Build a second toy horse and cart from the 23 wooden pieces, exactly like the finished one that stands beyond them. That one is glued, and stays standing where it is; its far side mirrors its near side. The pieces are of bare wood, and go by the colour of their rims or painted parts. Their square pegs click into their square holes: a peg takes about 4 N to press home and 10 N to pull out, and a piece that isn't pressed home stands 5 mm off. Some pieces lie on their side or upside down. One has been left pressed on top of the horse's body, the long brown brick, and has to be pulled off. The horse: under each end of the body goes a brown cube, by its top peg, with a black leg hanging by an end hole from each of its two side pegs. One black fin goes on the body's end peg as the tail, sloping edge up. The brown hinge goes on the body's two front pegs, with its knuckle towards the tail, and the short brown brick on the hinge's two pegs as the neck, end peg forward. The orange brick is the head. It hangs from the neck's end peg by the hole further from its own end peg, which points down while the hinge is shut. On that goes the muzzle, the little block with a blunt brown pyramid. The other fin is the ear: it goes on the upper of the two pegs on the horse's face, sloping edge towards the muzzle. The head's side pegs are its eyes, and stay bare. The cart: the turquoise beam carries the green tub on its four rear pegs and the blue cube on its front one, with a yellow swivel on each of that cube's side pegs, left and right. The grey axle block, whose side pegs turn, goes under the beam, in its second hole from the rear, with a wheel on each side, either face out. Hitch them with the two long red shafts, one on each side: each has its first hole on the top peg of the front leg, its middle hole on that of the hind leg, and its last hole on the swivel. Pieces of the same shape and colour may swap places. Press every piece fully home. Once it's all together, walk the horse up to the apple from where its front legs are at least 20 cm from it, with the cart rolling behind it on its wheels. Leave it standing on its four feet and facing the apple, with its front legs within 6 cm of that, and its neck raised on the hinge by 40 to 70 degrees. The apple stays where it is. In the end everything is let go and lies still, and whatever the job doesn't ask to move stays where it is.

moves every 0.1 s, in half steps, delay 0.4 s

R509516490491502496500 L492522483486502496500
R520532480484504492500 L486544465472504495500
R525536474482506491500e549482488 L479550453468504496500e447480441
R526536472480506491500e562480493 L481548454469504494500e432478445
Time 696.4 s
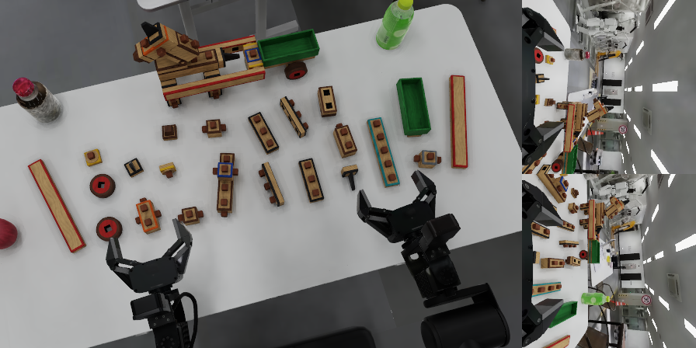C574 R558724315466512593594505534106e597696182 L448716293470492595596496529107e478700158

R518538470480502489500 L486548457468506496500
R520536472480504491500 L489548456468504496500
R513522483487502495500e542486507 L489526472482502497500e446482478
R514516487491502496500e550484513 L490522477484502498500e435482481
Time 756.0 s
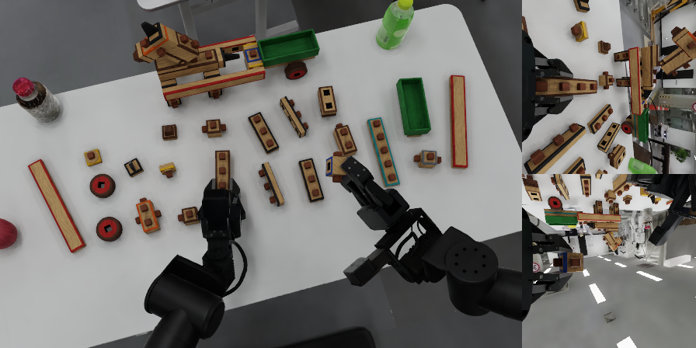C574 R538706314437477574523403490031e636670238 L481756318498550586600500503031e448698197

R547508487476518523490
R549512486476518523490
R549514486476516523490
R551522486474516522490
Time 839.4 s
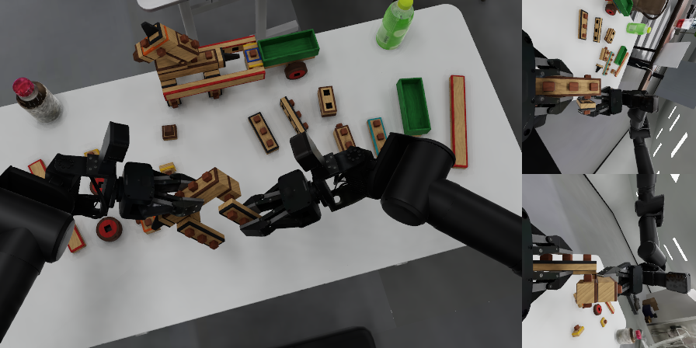C574 R493711288410529467480541589027e610676258 L475708299592539500518459410032e413654220

R497504510
R498502506
hold
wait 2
R499500502
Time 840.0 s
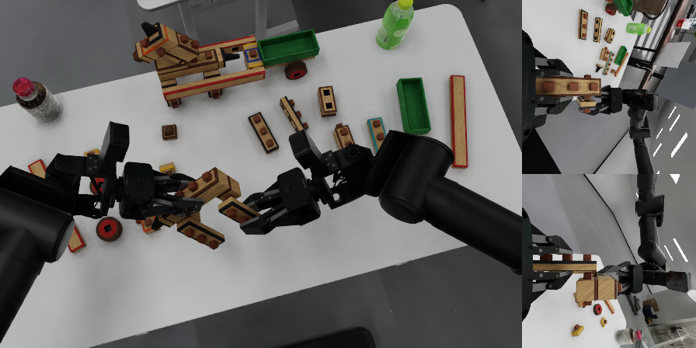C574 R493711289410529466479541589027e610676258 L475708299592539500518459410032e413654220

R499502504
R499502504
R499502504
R499502504
R498502506499498502490
R499506510
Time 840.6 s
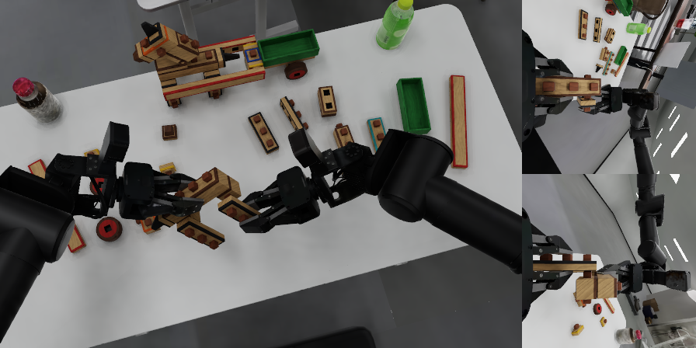C574 R492712289410529466479541589027e609676259 L475708299592539500518459410032e413654220

R498508516
R497510518
R496512522
R499512520503500497490
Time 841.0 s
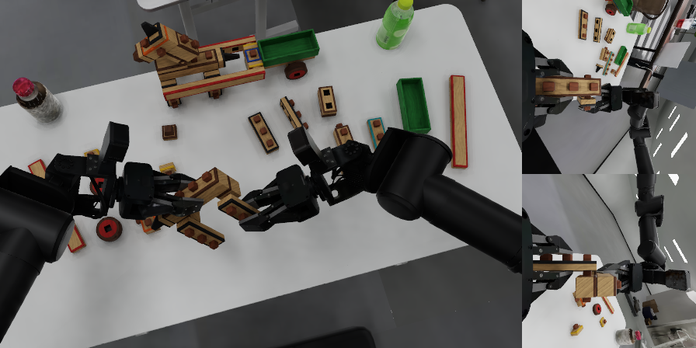C574 R492712290411528465478541589027e608676259 L475708299592539501518459410032e413654220

R501510519505496497490 L505498497
R502508515500502500490 L507498498
R499506510493510502490 L507498496
R502506509500510500490 L508498494
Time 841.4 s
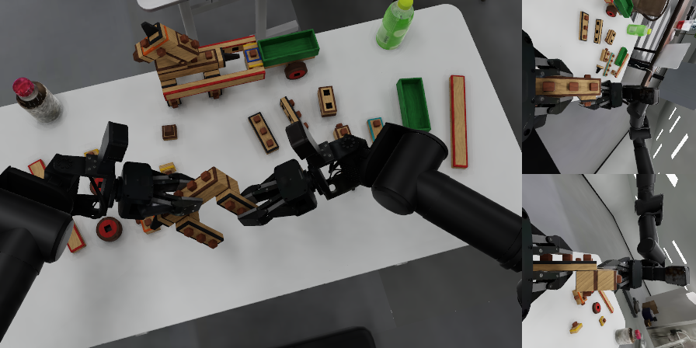C574 R491713293411527464477541588027e605677260 L474708300592540501519459411032e413654220

R505508512508508494490 L510498494
R507502504505504495490 L510496494
R509498498 L510496494
R507498496 L508498494
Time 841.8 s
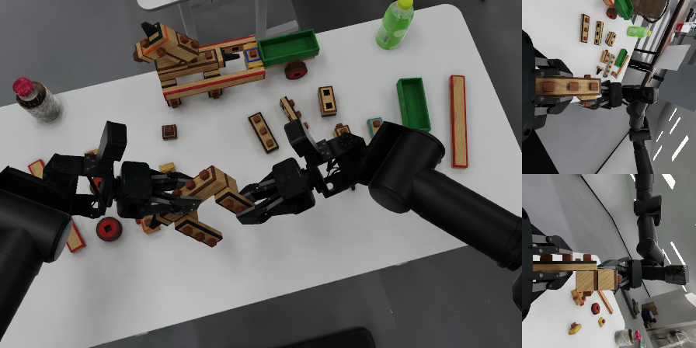C574 R491713293410526464477541588027e605677260 L474709300591541502520460411032e413654220

R504496493498500499490 L505500497
R503494490
R504494486
R501496490
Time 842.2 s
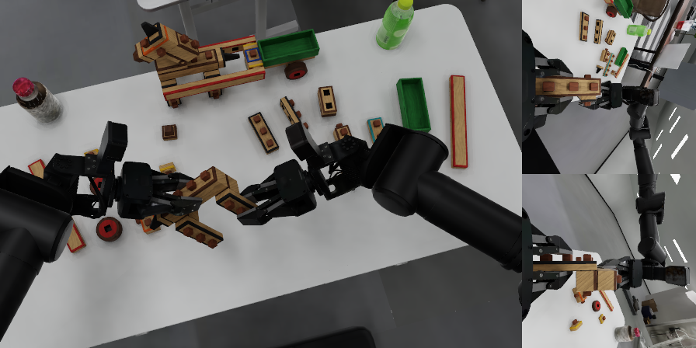C574 R491713293410528466478539589026e606676260 L474708299592540501519459411032e413654220

R500498492
R500498494 L498502501
R498498493 L498502501
R498498493 L498502501
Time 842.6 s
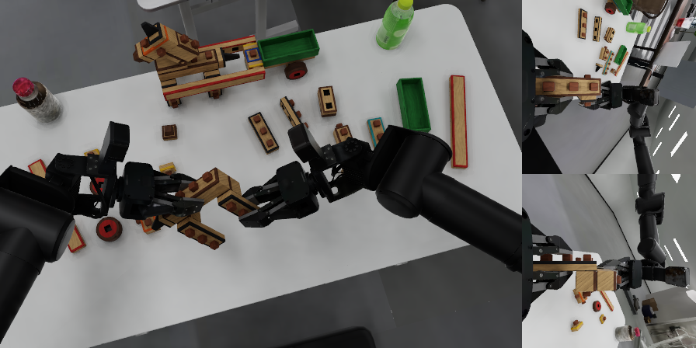C574 R492712292410529466479540589026e608676259 L475708299592539500517459410032e413654220

R498498493 L496502501
R498496493 L498502501
R498496493
R497496495
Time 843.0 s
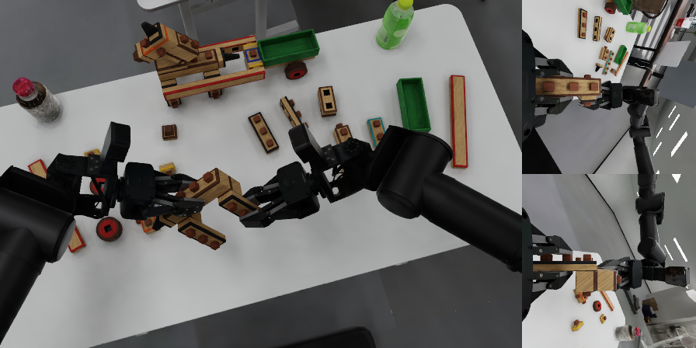C574 R492712292410529467480540589026e608676259 L476708299592539500517459410032e413654220

R499498496
R499498496
R497496495
R499496496
R499498496
R499498496
R499498496
R499496496
R499498498500498500520
R500500500500500500520 L502500501
R522494510500500500516
R547490525
R565496544503510495500
R567504553504518491500
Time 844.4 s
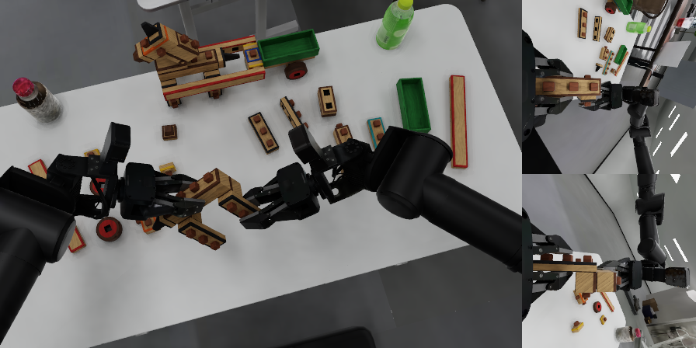C574 R492712291410528466479540589035e609676259 L476708299592539500518459410032e413654220

R546510539504514493500
R533528542504520486500
R529544555505532481500
R533548562506536479500
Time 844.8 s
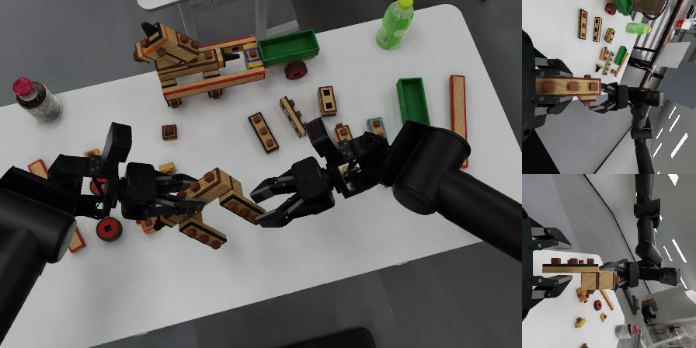C574 R500710294410529467480540589045e613674258 L476708299592540501518459410032e413654220

R532550560505536481500
R532548560507536481500
R534550559506536479500
R534548559505536481500
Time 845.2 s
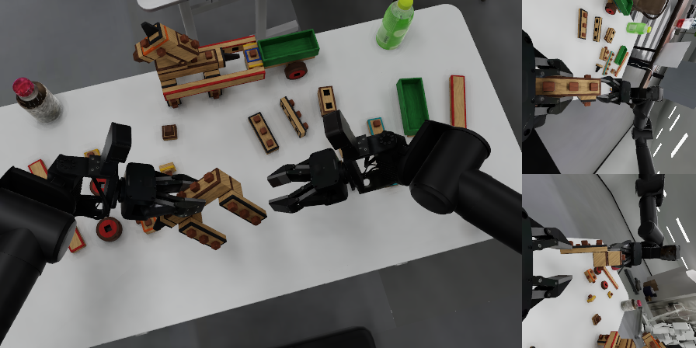C574 R506715303409538484499538592045e618672257 L476708299592539501518459410032e413654220

R532548560505536481500
R532550558505534481500 L512498495508504494490
R532548558505534481500 L523496490518506488490
R534550559506536479500e476526490 L536498480525508484490
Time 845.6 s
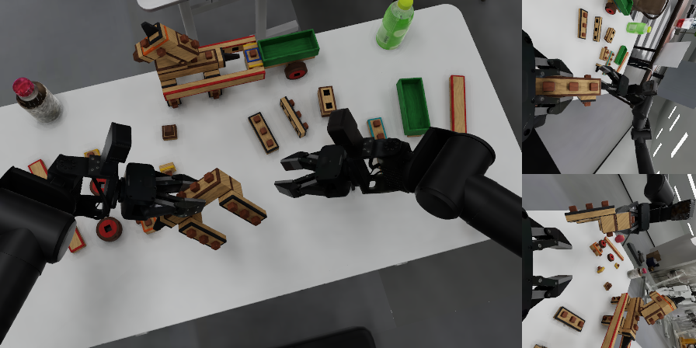C574 R511724314414550508527533590045e619674255 L476708299592539500518459410032e413654219

R532550558506536479500e470530490 L543498476528508480490
R532550558505538483500 L548498475528508478490
R535548557505536481500 L548500475528510478490
R526532536501522488500 L531502485516506486490
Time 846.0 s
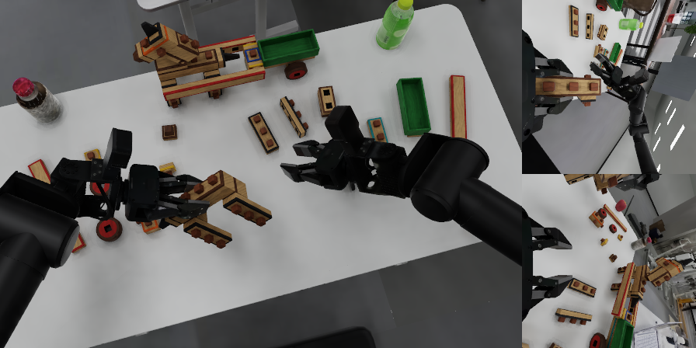C574 R516734326428561533555522580045e616677253 L480707297594533501512469406032e414657218

R521526530501518490500 L526502488513504489490
R529530541504524486500 L528496489520504489490
R525530538504522486500 L531498485518506488490
R520518528503514490500 L519500490511504490490
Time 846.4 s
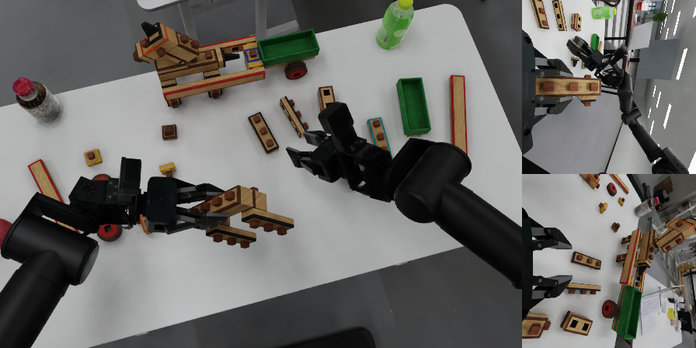C574 R520741334442566548572514568045e610682252 L487706293598521500504485401032e415663216

R518514525502512492500 L516500494508502492490
R522516526502514492500 L516500494510502492490
R521516522502512492500 L517500492510502494490
R519512522504510493500 L514500493508502494490
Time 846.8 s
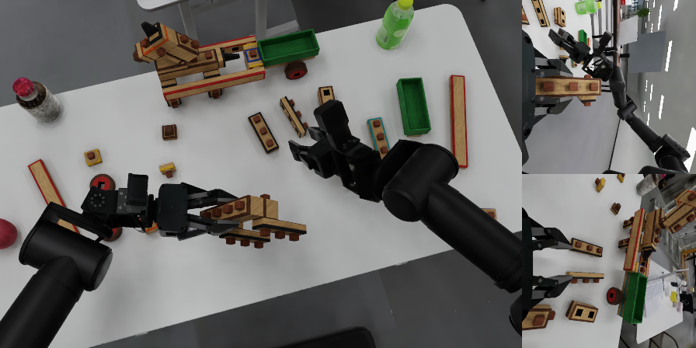C574 R522746340454569555581508558045e605684252 L492705291599512499499498400032e418668216

R519510522504510493500 L514498495508502494490
R520512520502510492500 L514498495506502493490
R518512519502510494500 L514498495507502496490
R518510519502508494500 L511500497505502495490
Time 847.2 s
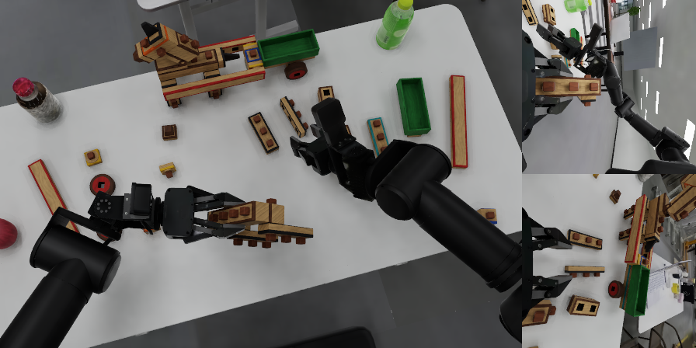C574 R524749343460570559585504553045e602685253 L495705290600508498498505400032e420670216

R517506515501506496500 L506500500
R516502510
R514502508
R514504508
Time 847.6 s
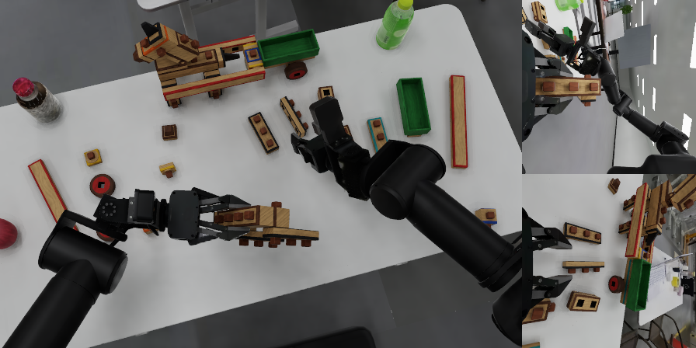C574 R524750345464570561587502549045e600685253 L497705289600506497496509400032e422672216

R514504508
R514504508
R511502505
R507500504
R505500503
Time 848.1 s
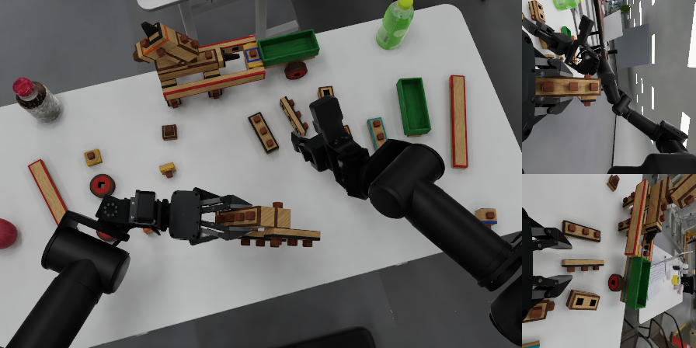C574 R525750345465570562588502548045e600685253 L497705289600505497496509401032e422672216

R504502501
hold
hold
hold
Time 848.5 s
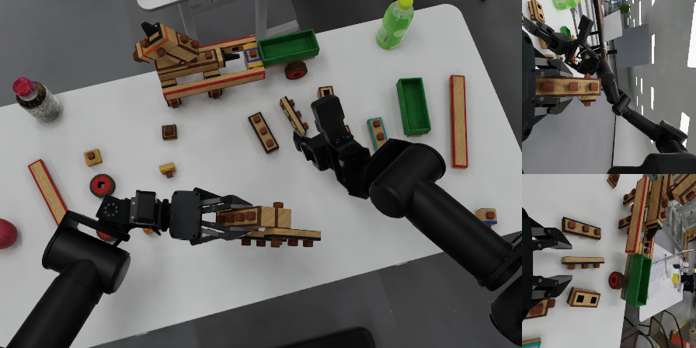C574 R526751346466570562588501547045e600685253 L497705289600504497496509401032e422672216

R495514513
R488526522
R482524520
R483518516
R488516515
R489514512
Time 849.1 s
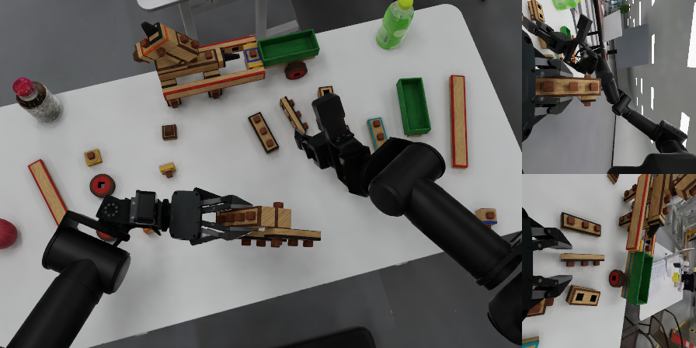C574 R526754349467571563588500547045e597685254 L497705289600504497496509401032e422672216

R490510508
R490506506
R490506508
R490508508
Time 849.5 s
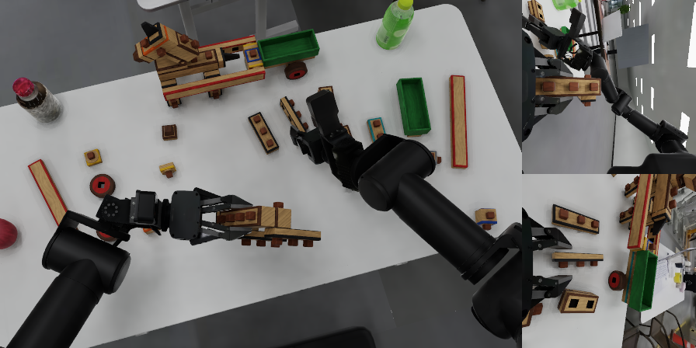C574 R524757352467571562588500547045e592685256 L497705289600504497496509401032e422673216

R490508508
R491504504500498500460
R494500500500498500460
R494498498500500500468
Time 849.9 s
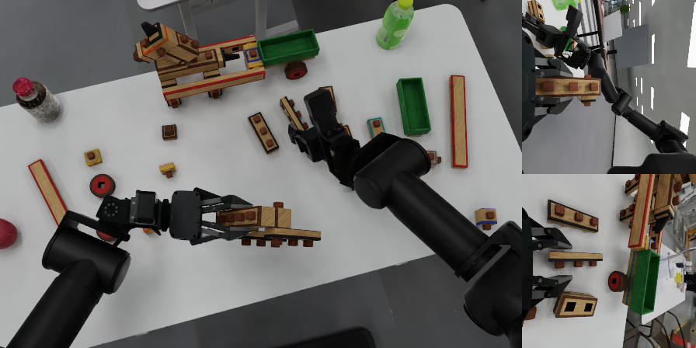C574 R524759353467571562588500547045e589684257 L498705289600504497496509401032e422673216

R496500499500500500474
R494500498500498500474
R494500498500498500474
hold
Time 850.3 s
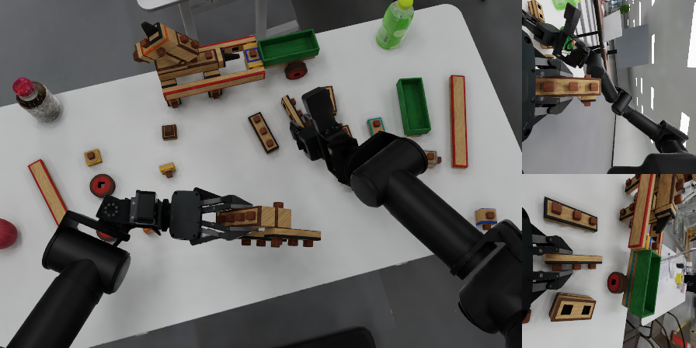C574 R523760354467571562588500547027e588684258 L498705289600504497496509401032e422673216

hold
hold
hold
R500474500
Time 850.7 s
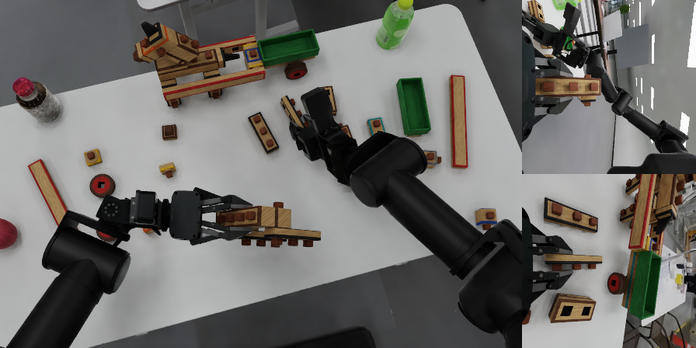C574 R523760354466571562588500547027e588684258 L497705289600504497496509401032e422673216

R500450500
R495438488505490505490
R491442471508480510490
R489462454511472513490
R487474447513468514490
R486482441512468511490
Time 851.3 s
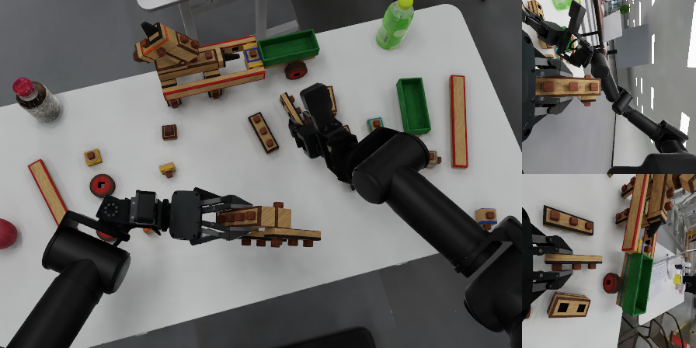C574 R521751353464569562587501550027e593683257 L497705289600504497496509401032e422673216

R488480443512468511490
R485480445513468514490
R487480445513468514490
R486482443511468513490
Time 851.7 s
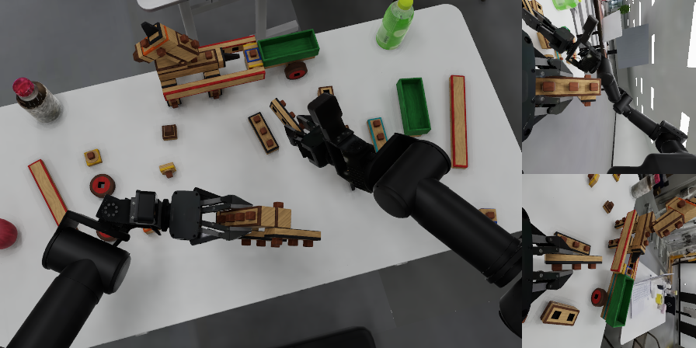C574 R518744345446561559575503566027e603683254 L497705289600504497496509401032e422673216

R487480445511468513490
R485480445513468514490
R485480447513468514490
R487482447511468513490
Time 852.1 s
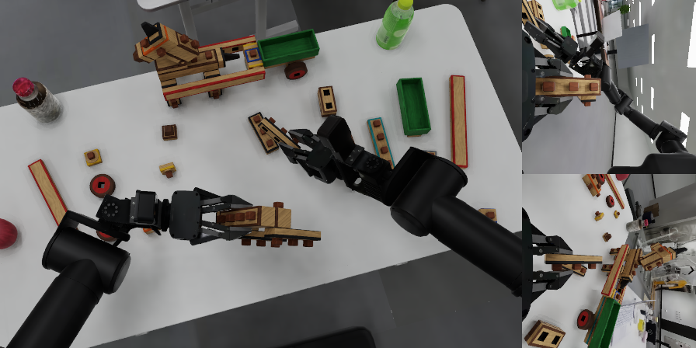C574 R513738333425547547555503584027e612682250 L497705289600504497496509401032e422673216

R488480449511468513490
R488480449513468514490
R488482449513470512490
R492492469507482506490
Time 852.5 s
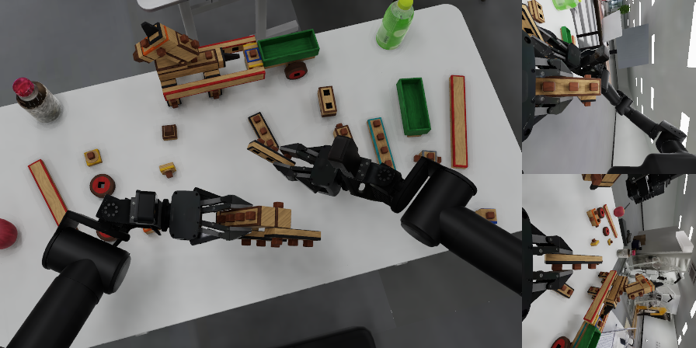C574 R510732323413535533535499594027e615682248 L497705289600504497496509401032e422673216

R492492473505486505490e492510492
R492488469506484508490e492510492
R491490471504486509490
R494494476503490505490
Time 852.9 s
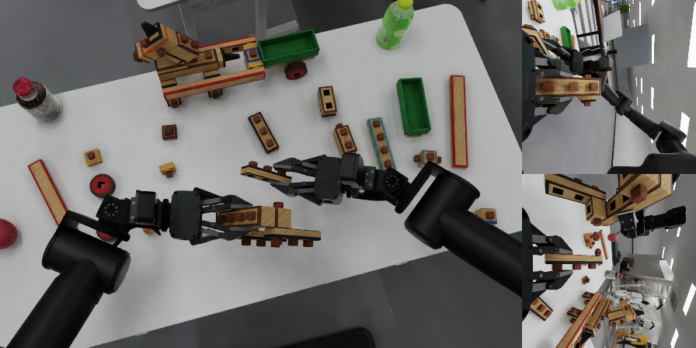C574 R507728313404525516514493599027e615683247 L497705289600504497496509401032e422673216

R497498481
R499500481
R501504482
R501504482
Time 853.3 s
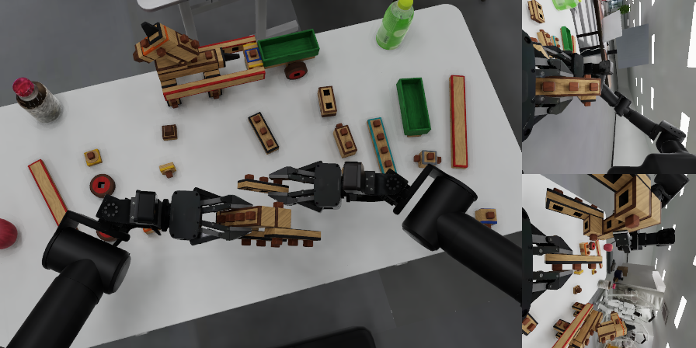C574 R505725307402520506504489599027e613684246 L497705289600504497496509401032e422673216

R501504482
R503504482500498500490
R501504488
R502502494
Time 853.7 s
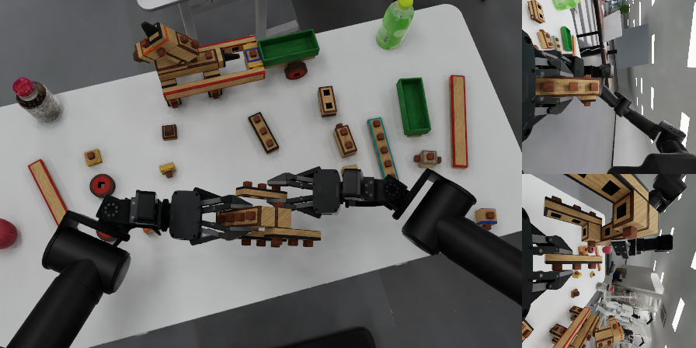C574 R505725304402519505503489599027e614684246 L497705289600504497496509401032e422673216

hold
hold
R503500497
R505500497
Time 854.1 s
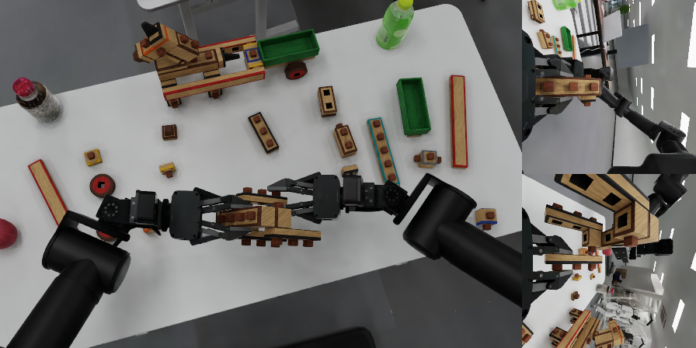C574 R505726302402519505503489599027e615684245 L497705289600504497496509401032e422673216

R503500495
R500500492
R500500494
R501502496
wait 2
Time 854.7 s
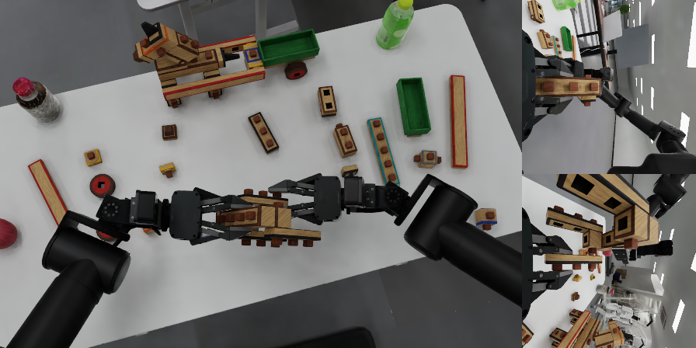C574 R505726301402519505502489599027e615684244 L497705289600504497496509401032e422673216

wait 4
R501502498
R499502496
R499500496
R499500496
R501502496
R501502496
